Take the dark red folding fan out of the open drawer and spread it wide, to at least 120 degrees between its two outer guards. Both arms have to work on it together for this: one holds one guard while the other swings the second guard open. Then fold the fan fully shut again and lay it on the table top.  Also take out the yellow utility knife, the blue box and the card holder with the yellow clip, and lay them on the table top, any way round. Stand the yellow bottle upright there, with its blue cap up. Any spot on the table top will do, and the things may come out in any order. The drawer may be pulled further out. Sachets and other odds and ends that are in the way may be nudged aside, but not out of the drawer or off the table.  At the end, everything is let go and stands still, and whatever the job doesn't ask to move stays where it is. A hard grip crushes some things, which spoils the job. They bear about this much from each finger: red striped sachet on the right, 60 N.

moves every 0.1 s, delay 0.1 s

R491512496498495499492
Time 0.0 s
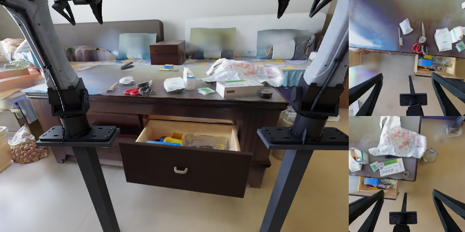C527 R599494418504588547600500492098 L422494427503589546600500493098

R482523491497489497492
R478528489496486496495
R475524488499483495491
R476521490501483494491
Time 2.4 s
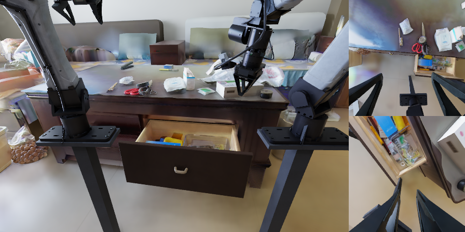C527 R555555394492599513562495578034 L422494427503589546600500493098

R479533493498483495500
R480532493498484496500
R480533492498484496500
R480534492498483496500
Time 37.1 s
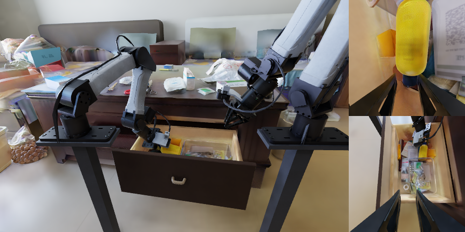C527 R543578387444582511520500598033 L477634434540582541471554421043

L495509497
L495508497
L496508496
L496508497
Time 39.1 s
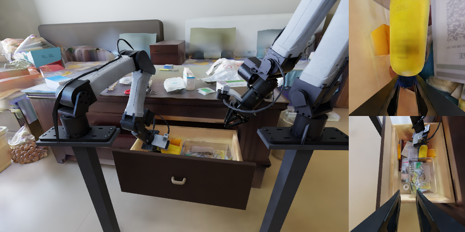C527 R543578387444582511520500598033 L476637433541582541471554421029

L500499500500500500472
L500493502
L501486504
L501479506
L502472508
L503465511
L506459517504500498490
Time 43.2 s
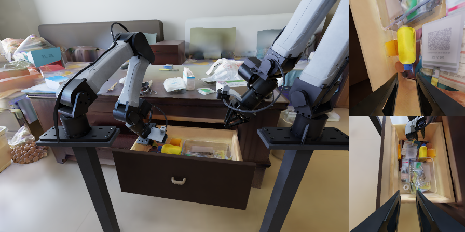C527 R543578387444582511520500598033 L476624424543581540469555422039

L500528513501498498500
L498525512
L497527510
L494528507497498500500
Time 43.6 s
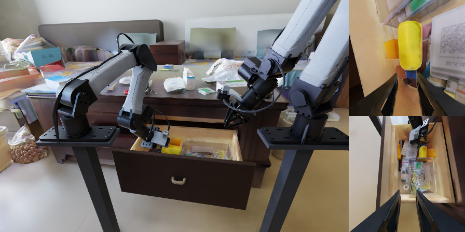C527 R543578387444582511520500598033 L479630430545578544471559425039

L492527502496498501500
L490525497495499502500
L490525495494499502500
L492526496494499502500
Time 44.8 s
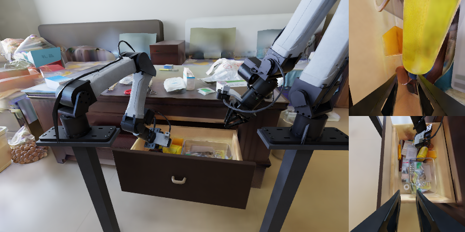C527 R543578387444582511520500598033 L480634437547575546473562426039

L489527488492498505500
L489527488492498505500
L489527488492498505500
L489527488492498505500
L489527488492498505500
L489527488492498505500
L489527488492498505500
L488527488492498505500
L489527488492498505500
L489527488492498505500
L500500500500500500500
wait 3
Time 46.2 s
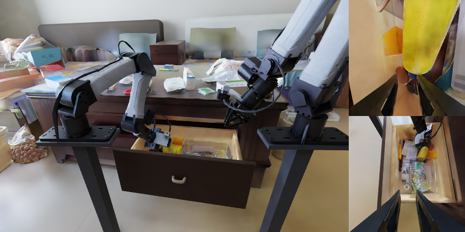C527 R543578387444582511520500598033 L480634437547575546473562427039

hold
L499502499
L499502500
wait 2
L498496494498500501500
L496489488496499502500
L493486483495499503500
L493486483495499503500
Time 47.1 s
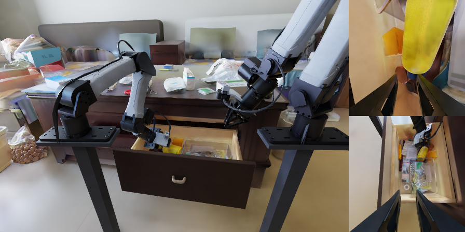C527 R543578387444582511520500598033 L479632434547576544472560425039

L493489487496498503500
L494494492497498502500
L493497491497497502500
L493498492498497502500
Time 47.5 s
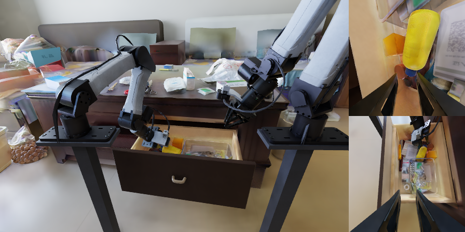C527 R543578387444582511520500598033 L478630431546578542471558424039

L493497492498497502500
L493496493499497501500
L493495495500497501500
L494494497500497501500
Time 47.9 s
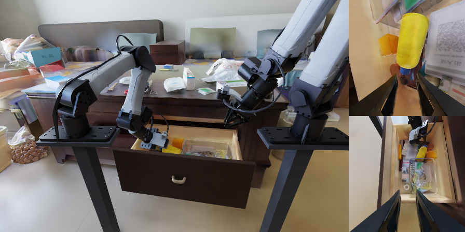C527 R543578387444582511520500598033 L477630427545580539469555422039

L496493500501497500500
L498493504502497500500
L499493506503497499500
L499493506503497499500
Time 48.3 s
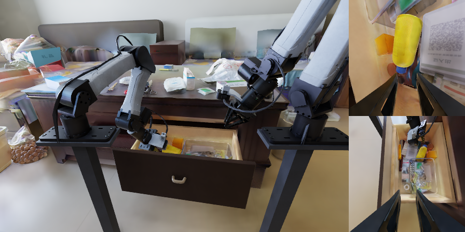C527 R543578387444582511520500598033 L476631425544581538469554422039

L499493506503497499500
L499493505502497500500
L499494505502497500500
L500495505502497500500
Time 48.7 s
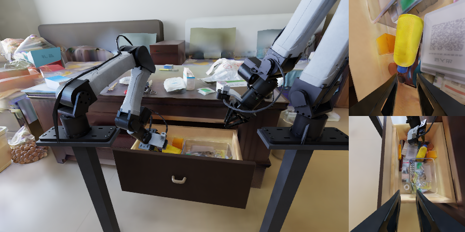C527 R543578387444582511520500598033 L476629426544581540470555422039

L500497504
hold
hold
hold
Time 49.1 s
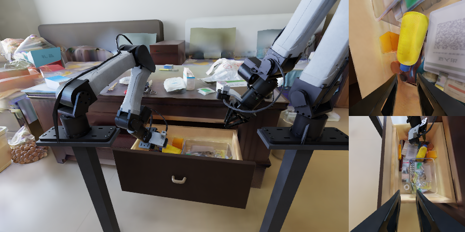C527 R543578387444582511520500598033 L475629427543580542472556422039

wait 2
L503506503501504500506
L506512507503507501506
L508519511505510501500
L507525509505512502500
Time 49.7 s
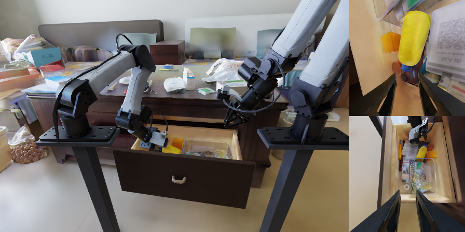C527 R543578387444582511520500598033 L478628431545577545470561426045

L500527497501511503500
L496527488497508503500
L496524489496506503500
L496524490495505502500
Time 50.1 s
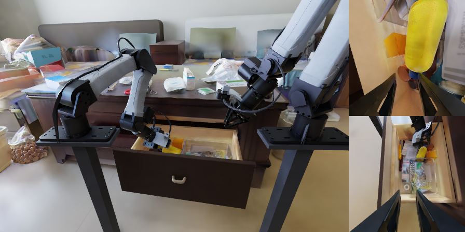C527 R543578387444582511520500598033 L480631434547575546465564431045

L497525491495504502500
L495527489494503502500
L494530487492503503500
L492529484492503503500
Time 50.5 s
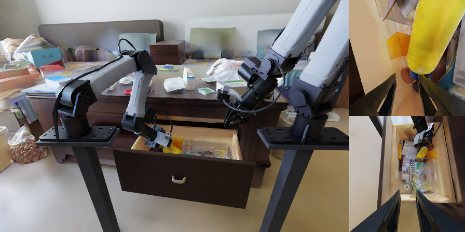C527 R543578387444582511520500598033 L482631438548573548465567434045

L491531483491503504500
L491532483491503504500
L492533484490503504500
L492534483490503504500
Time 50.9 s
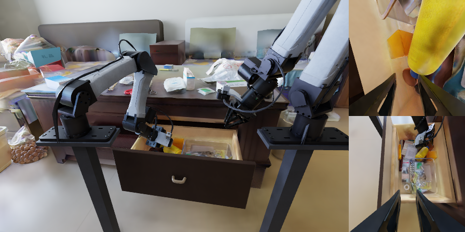C527 R543578387444582511520500598033 L483632440549572549466568435045

L490533480489503504500
L488532476489503505500
L487531475489503505500
L487531475489503505500
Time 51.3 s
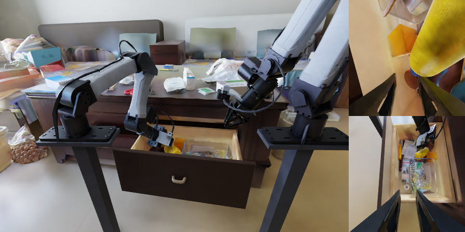C527 R543578387444582511520500598033 L484632441549572550466568435045

L487531475489503505500
L487529475489502505500
L488526476490502505500
L489523477490502504500
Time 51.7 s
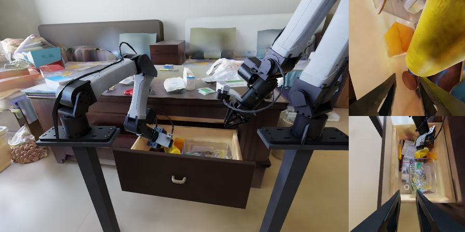C527 R543578387444582511520500598033 L482637437548575545463564432045

L495511488495501502500
L500501498
L499501498
L499501498
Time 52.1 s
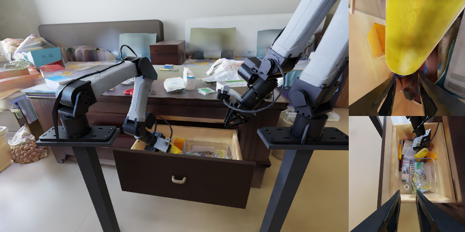C527 R543578387444582511520500598033 L481639435547577543462562431045

L499501498
hold
L497493493
L495485488
L493473480
L493463477
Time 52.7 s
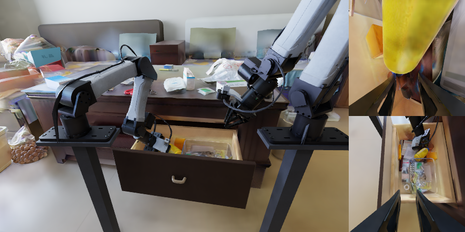C527 R543578387444582511520500598033 L478639430546580539460558429045

L499461488501495496500
L506463499501489492500
L513467511501483488505
L516467520501479486505
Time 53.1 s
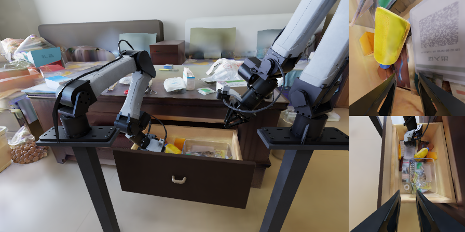C527 R543578387444582511520500598033 L474635418543585531464548420047

L517467526502475485500
L516467527501473485500
L515468525501472485500
L514468525501472485500
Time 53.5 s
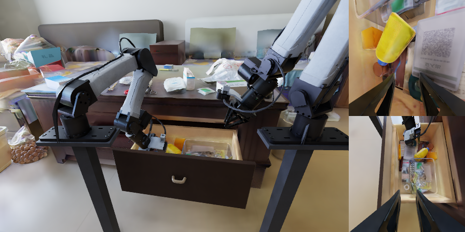C527 R543578387444582511520500598033 L474633416542585531486540409049

L514468526501472486506
L515468527501471485506
L516468527501471485505
L515469524500471486500
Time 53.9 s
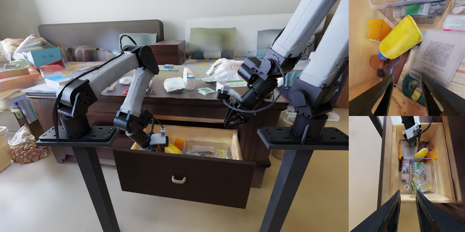C527 R543578387444582511520500598033 L475631416541585532512530405056

L513470522499471486500
L513471521499471486500
L512473520498471486500
L511474518497471487500
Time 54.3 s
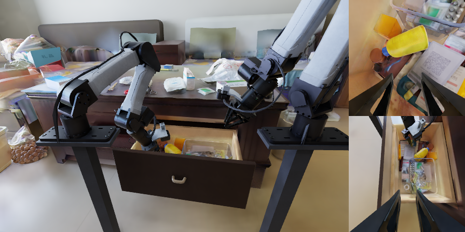C527 R543578387444582511520500598033 L476628415540585533540516410057

L512474518497472487506
L512474518497472487506
L512474518497471487505
L512475517497471487500
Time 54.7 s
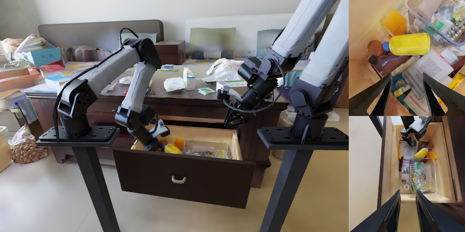C527 R543578387444582511520500598033 L477626413539586531561501421063

L512475517498471487500
L513475517499471487500
L512475517499470487500
L513474517499470487500
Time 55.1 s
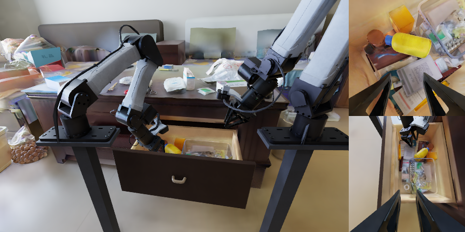C527 R543578387444582511520500598033 L477625411538587531576489436064

L513474518500470487506
L514474519500470487506
L514476519500470487506
L515477519500469487500
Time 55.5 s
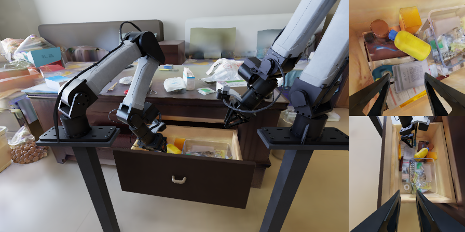C527 R543578387444582511520500598033 L478623410536588531588478459070

L515480520500469487500
L516483522500469487500
L516484525500469487500
L517485527500470487500
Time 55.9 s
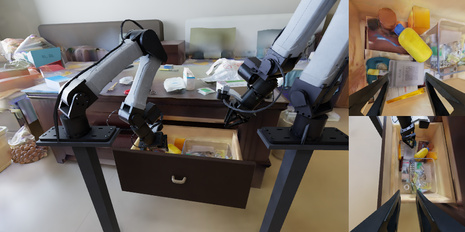C527 R543578387444582511520500598033 L479624408533589531594470486072

L518485528501470487506
L518486528501470487506
L517487527501470487500
L516488527500470487500
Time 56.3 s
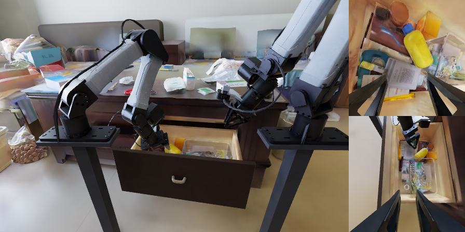C527 R543578387444582511520500598033 L481625410532590531592463514077

L515488526500470487500
L514490524499471488500
L512491524500474489500
L512493523501477491500
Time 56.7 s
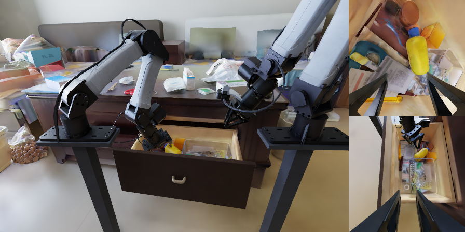C527 R543578387444582511520500598033 L483626412532590531582458539077

L511494523502479492500
L509494521504484494500
L506493518505489496500
L503493515506493498500
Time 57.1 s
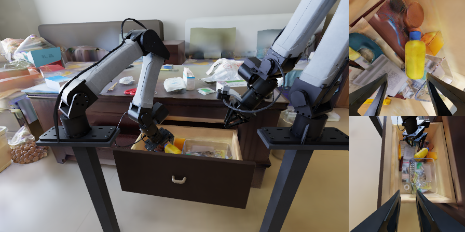C527 R543578387444582511520500598033 L485626414532589532573456552077

L503493515507495499500
L503493515508495499500
L504493516508496499500
L504493515508497499500
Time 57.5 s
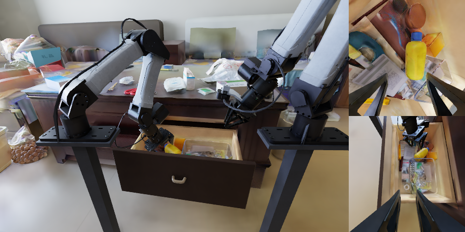C527 R543578387444582511520500598033 L484627415530589533572456554077

L506493513507498498500
L506493510506499498500
L506495507504499498500
L505497504
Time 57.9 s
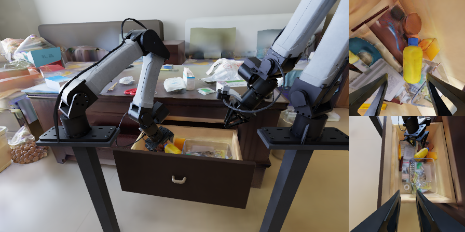C527 R543578387444582511520500598033 L484625417530588538571453553077

L503498501
hold
hold
hold
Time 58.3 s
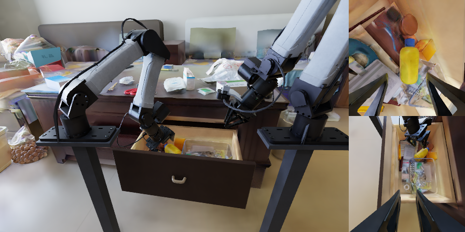C527 R543578387444582511520500598033 L485625418531587539570451552077

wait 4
L505507504497503498500
L511513509494505495500
L514521513493506494500
L510526511491506495500
L502522502492505499500
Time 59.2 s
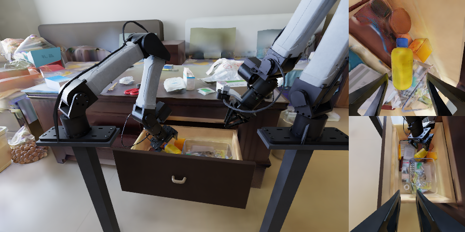C527 R543578387444582511520500598033 L491628424537584539567447551077

L499521495492505501500
L500519494493505502500
L501521497495504501500
L500520497495503501500
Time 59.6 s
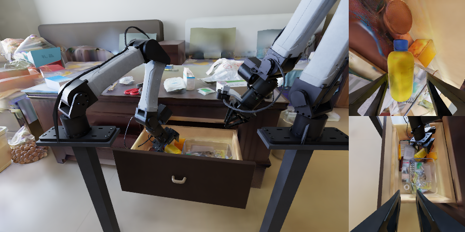C527 R543578387444582511520500598033 L493633425539585536568447551077

L498516495495503502500
L498514496496503502500
L499513497496503501500
L498514497496502501500
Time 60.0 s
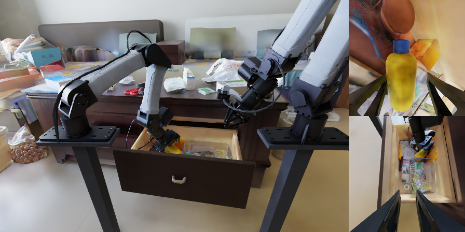C527 R543578387444582511520500598033 L493635426539585535568448551077

L497515496496502502500
L498515496496503502500
L497513496496502502500
L496510495496502502500
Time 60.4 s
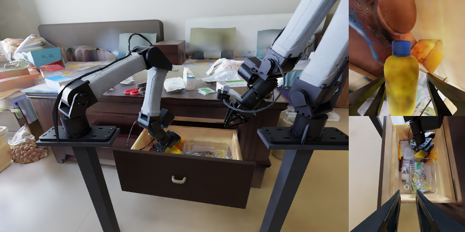C527 R543578387444582511520500598033 L494638427539585535568448551077

L495508494496502502500
L495508494496502502500
L494508494496502502500
L494508494495502502500
L495507494496502501500
